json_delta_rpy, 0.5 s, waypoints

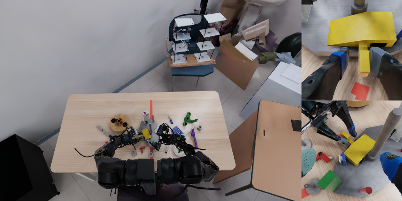R 272 -14 134, 39 75 -53, 89 -46 0, 83. L 311 63 30, 36 -78 -50, -91 -41 -3, 23. Camera -131 -18 1224, 52 1 -86, -2 -100 -2

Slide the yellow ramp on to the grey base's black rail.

{"right": {"position": {"x": 0.1, "y": 0.1, "z": 0.1}, "rotation": {"roll": 0.0, "pitch": -0.1, "yaw": -0.1}}, "left": {"position": {"x": -10.3, "y": 20.4, "z": 17.2}, "rotation": {"roll": -0.5, "pitch": 0.2, "yaw": -0.8}, "grip": 0.27}}
